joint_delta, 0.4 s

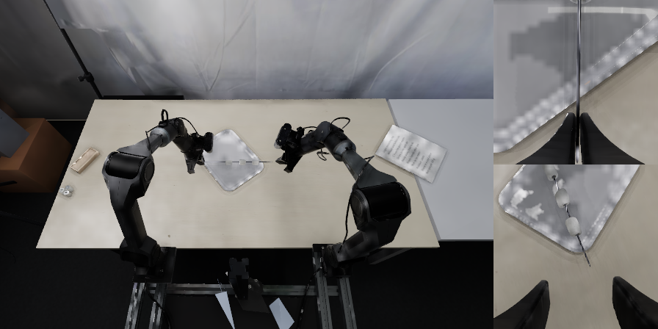R joints 12 93 -61 38 49 -83, 326 -130 168, 24 49 -84, 94 -32 9, 48. L joints -11 113 -73 -21 53 90, 359 166 64, 2 -26 -97, -100 -1 -1, 2. Camera -162 -14 930, 51 1 -86, 1 -100 0

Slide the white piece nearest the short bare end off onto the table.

R514621420549548388495 L504506483503522517498
